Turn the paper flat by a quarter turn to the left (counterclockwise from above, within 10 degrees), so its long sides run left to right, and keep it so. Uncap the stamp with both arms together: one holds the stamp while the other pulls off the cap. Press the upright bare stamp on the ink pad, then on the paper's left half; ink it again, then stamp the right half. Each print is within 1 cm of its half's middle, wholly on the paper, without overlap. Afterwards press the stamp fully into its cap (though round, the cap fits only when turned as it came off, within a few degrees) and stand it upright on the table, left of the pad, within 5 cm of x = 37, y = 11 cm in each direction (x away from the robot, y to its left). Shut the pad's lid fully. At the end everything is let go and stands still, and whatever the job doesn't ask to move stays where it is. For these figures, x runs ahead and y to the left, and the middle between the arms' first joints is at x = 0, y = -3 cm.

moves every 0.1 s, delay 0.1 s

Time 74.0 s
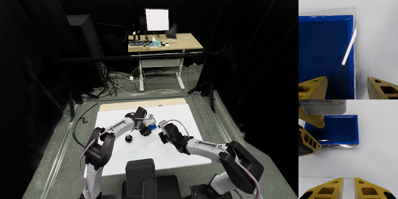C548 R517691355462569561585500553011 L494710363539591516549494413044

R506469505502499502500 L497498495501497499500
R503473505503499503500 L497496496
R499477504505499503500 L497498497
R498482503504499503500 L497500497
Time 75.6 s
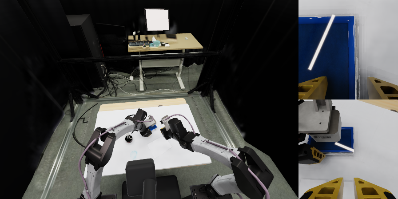C548 R518682357459567562584501554011 L494712363541589519550495413044

R501502499 L495507493498498501500
R501502499 L495507493497498501500
R501502499 L495507493497498501500
R501502499 L495507493497498501500
R501502499 L495507493497498501500
R501502499 L495507493497498501500
R501502500 L495507493497498501500
R501502500 L495507493497498501500
R501502499 L495507493497498501500
R501502499 L495507493497498501500
R501502500 L495507493497498501500
R501502500 L495507493497498501500
R501502499 L495507493497498501500
R500502499 L495507493497498501500
R500502499 L495507493497498501500
L495507493497498501500
R501502499 L495507493497498501500
R507500503499500499512 L496490494
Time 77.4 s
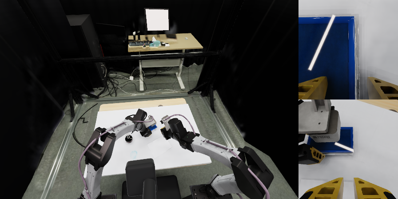C548 R518683357459567562584502554010 L494712363541589519550496413044

R512498507499500499512 L497474495498499501500
R516496510500499500520 L498457499
R516492512501498500514 L502442505503499498500
R514490510501496500520 L501428510508500495505
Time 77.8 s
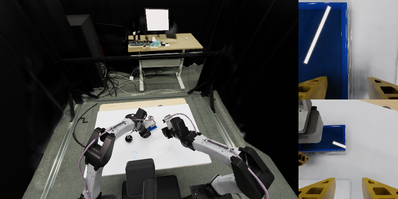C548 R524683360462568563587501550035 L492709360537592511550490414044

R512490509501495500514 L497422507510500494505
R511488511501495501520 L482431497509500495515
R511486512502495501514 L470442490507500496513
R510484513502495502520 L458456483505500497520
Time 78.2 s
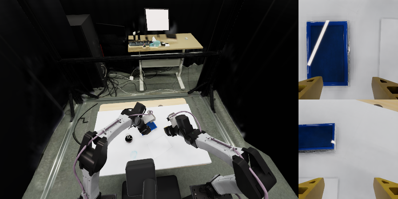C548 R531684363464570562587501550061 L490690359540590517549494413060

R509481515503494502514 L451470477502500498514
R503481512504494502507 L466482482501501498507
R497482509504494502500 L483488489501502498500
R493485506503495501500 L494492494501502498500
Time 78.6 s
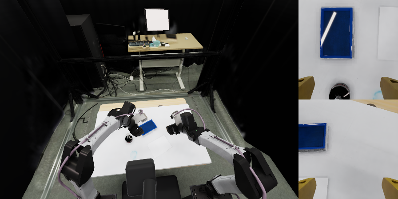C548 R534683365462570561586502551075 L479684354540590518550496414074

R493485506503496502500 L495494495
R494485506503496502500 L495493496
R494485506503496502500 L495493496
R496488505503497501500 L495493497
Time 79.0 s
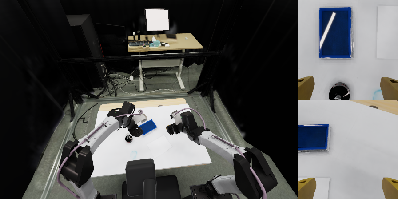C548 R533680366460568561585502553075 L479683353541590518549495413074

R498493503 L496494499
R499498501 L498497499
hold
hold
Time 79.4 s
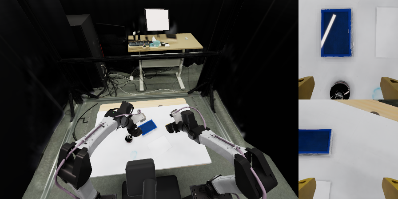C548 R533679366459567562584502554075 L478682353542589519549495413074

hold
hold
hold
hold
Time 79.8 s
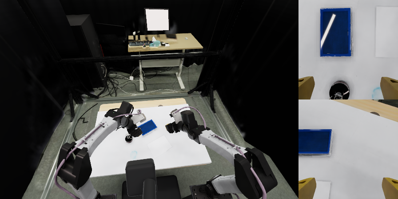C548 R533679366459567562584502554075 L478682353541589518549495413074

hold
hold
hold
hold
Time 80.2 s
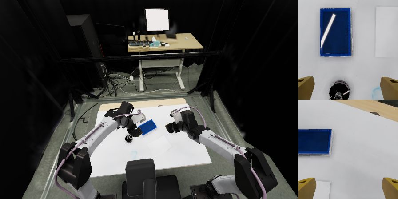C548 R533679366459567562584502554075 L478682352541589518549495413074

hold
hold
hold
hold
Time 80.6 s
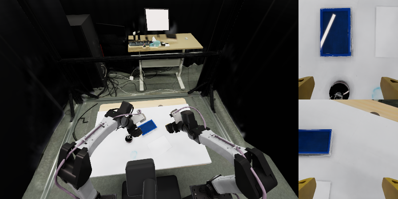C548 R533679366459567562584502554075 L478682352541589518549495413074

done
